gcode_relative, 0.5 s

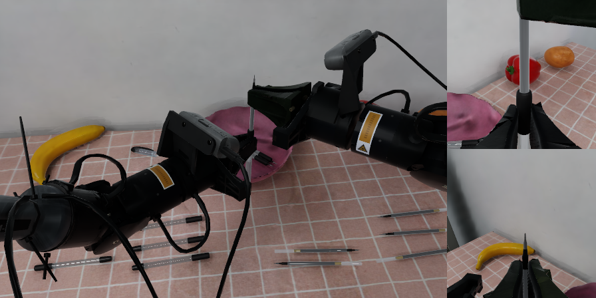R 412 -6 255, 59 81 -7, 79 -59 -17, 4. L 400 14 183, 64 -75 -17, -75 -65 7, 9. Camera 22 23 557, 70 4 -71, -1 -100 -7

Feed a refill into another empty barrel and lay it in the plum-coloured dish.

T1 G91 G1 X-5.8 Y1.1 Z-25.5 A0.0 B-0.4 C0.2 S0.0
T2 G91 G1 X-0.5 Y-0.9 Z1.2 A-0.3 B-0.2 C-0.2 S4.8
